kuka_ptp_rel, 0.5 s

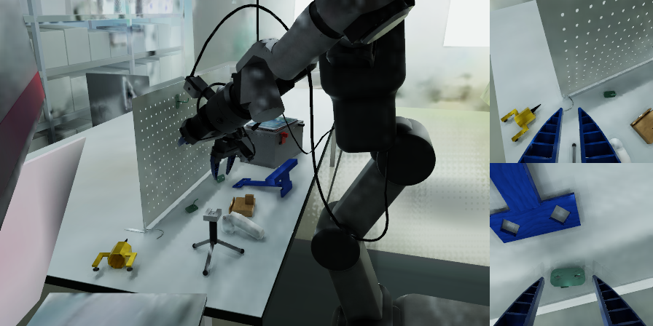R joints -62 -34 74 -79 132 -70 -3, 433 -126 34, 21 -8 -98, 37 93 0, 58. L joints 81 97 49 -137 -20 9 -11, 361 305 280, 74 -34 -57, -42 -91 0, 18. Camera -49 1175 575, 27 -90 -34, -96 -29 0

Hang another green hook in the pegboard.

R: PTP_REL {A1 0.52, A2 0.97, A3 0.37, A4 2.46, A5 0.30, A6 1.68, A7 -1.15}
R: GRIP(17.7)
L: GRIP(18.7)
